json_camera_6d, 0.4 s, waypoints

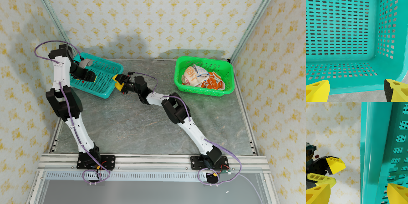R -234 -127 1048, -94 -31 14, -3 48 88, 63. L -375 -135 984, 27 29 92, 92 18 -33, 61. Camera 956, 0 -50 -87
{"right": {"position": [-0.234, -0.127, 1.048], "rotation": [0.339, -0.823, 0.456, -0.028, 0.476, 0.879], "gripper": 0.063}, "left": {"position": [-0.375, -0.135, 0.984], "rotation": [0.264, -0.940, 0.217, 0.925, 0.183, -0.334], "gripper": 0.061}}

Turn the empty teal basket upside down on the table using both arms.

{"right": {"position": [-0.235, -0.128, 1.063], "rotation": [0.376, -0.799, 0.469, 0.012, 0.510, 0.860], "gripper": 0.030}, "left": {"position": [-0.375, -0.135, 0.984], "rotation": [0.264, -0.940, 0.216, 0.925, 0.183, -0.334], "gripper": 0.060}}
